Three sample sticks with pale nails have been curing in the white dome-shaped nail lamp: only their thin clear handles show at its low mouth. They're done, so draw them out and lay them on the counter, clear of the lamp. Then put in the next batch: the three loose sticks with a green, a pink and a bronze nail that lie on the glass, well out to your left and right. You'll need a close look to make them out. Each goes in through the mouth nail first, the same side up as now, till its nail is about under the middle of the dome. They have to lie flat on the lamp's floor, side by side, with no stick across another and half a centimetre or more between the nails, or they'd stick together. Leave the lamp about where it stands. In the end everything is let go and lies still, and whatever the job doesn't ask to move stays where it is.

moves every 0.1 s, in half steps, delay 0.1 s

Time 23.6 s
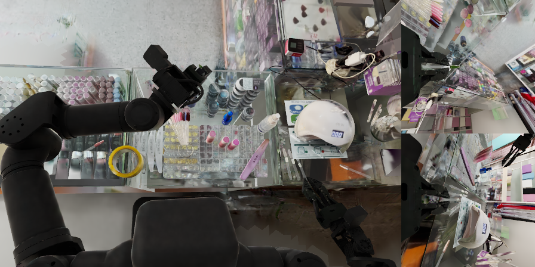C574 R613716270475550583596500528015e603627156 L519684351538573557559433545007e416644283

hold
hold
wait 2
R498478501500500500507
R495456498500498500507
R458442516498488496506
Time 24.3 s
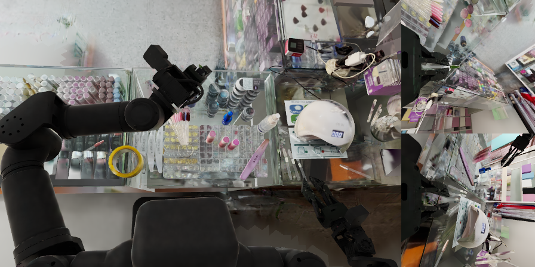C574 R612712270475550583596500529023e604624157 L519684351538573557559433545007e416644283

R424442537494478494500
R399438553494472494500
R394440556494472494500
R389442556497472495500
R387444557497472495500
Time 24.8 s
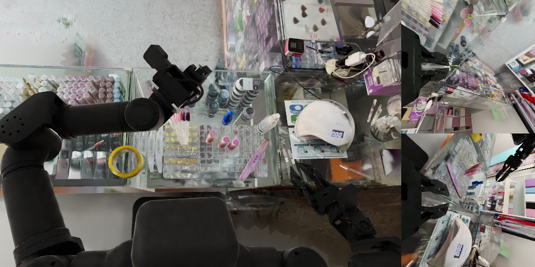C574 R590697282461555574588498548026e609614163 L519684351538573557559433545007e416644283

R387444557496474497500
R387442559498474496500
R385446560500472496500
R383446561502472495500
R390454574509476484500
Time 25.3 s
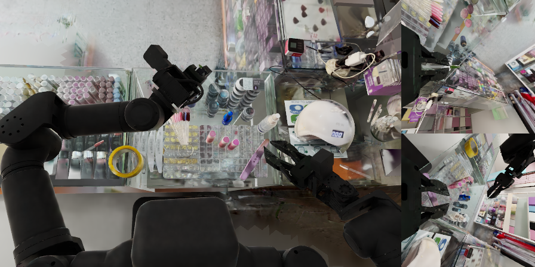C574 R566686295450559564578498562026e620614180 L519684351538573557559433545007e416644283

R394462585514478472500
R397478595525488459500
R402484608538496449500
R394492590543498454500
R391488584546500459500
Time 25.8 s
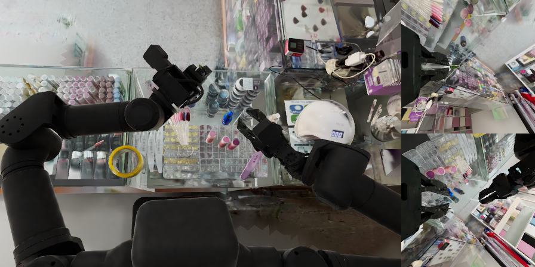C574 R546681320470560574568459561026e631625224 L519684351538573557559433545007e416644283

R410498556534502470500e422564684
R424502537523500480500e427548626
R457504517510498493500
R480506502
hold
